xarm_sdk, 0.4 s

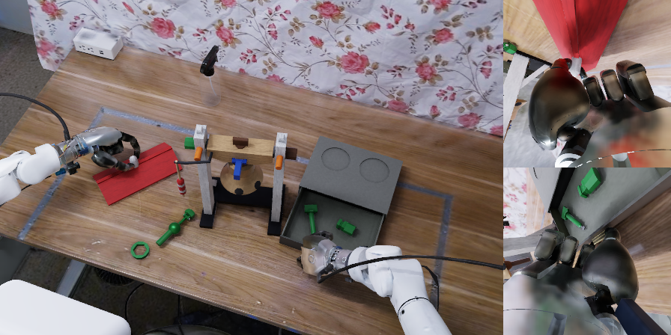R 513 -249 26, 49 -11 -86, -4 -99 10, 38, tips 0 -148 240, 0 -198 242, 9 -149 145, 31 -152 138, 49 -153 126. L 602 305 61, 8 -64 -77, 99 12 0, 18, tips -30 157 223, -30 186 222, -17 159 128, 3 162 122, 21 171 111. Camera -113 -283 1311, 53 19 -83, 33 -94 0
right.set_servo_cartesian([512.9, -248.9, 26.2, 173.2, -29.6, 1.1])
right.set_gripper_position(339)
right.move_thumb(0.0, -148.1, 239.7)
right.move_index(-0.5, -198.5, 241.6)
right.move_middle(9.1, -149.2, 144.9)
right.move_ring(30.7, -151.9, 138.2)
right.move_little(49.4, -153.1, 126.3)
left.set_servo_cartesian([601.6, 304.6, 61.5, -179.9, 39.9, 96.9])
left.set_gripper_position(160)
left.move_thumb(-30.4, 157.5, 223.5)
left.move_index(-30.5, 186.4, 221.9)
left.move_middle(-17.0, 158.7, 128.0)
left.move_ring(3.2, 162.2, 122.0)
left.move_little(20.7, 170.7, 110.7)

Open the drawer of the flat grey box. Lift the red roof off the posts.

right.set_servo_cartesian([509.3, -249.1, 33.4, 172.9, -29.6, 1.4])
right.set_gripper_position(491)
right.move_thumb(-2.5, -141.1, 241.2)
right.move_index(-2.4, -204.5, 242.3)
left.set_servo_cartesian([601.2, 304.7, 70.1, -179.9, 39.9, 97.4])
left.set_gripper_position(465)
left.move_thumb(-36.6, 142.7, 228.4)
left.move_index(-35.8, 202.0, 225.9)
